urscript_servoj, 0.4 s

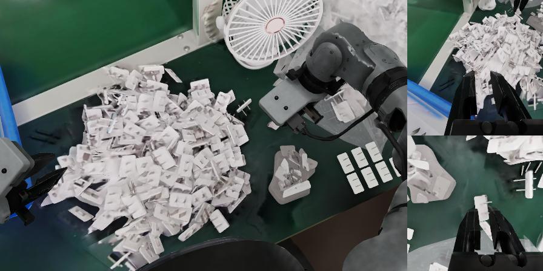R joints -49 -53 54 41 6 -28 72, 255 -195 19, -16 39 -91, 94 34 -2, 14. L joints -17 64 -2 -12 -28 32 -59, 277 154 123, 33 -72 -61, -91 -43 1, 21. Camera 96 1 737, 24 -9 -97, -35 -94 0
servoj([-0.8631, -0.9219, 0.9504, 0.7238, 0.1043, -0.4813, 1.2522]) # right
rq_move(210) # right
servoj([-0.2911, 1.1120, -0.0378, -0.2091, -0.4877, 0.5592, -1.0356]) # left
rq_move(188) # left

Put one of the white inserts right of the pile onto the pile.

servoj([-0.8626, -0.9435, 0.9439, 0.6928, 0.1183, -0.4634, 1.2601]) # right
rq_move(233) # right
rq_move(191) # left
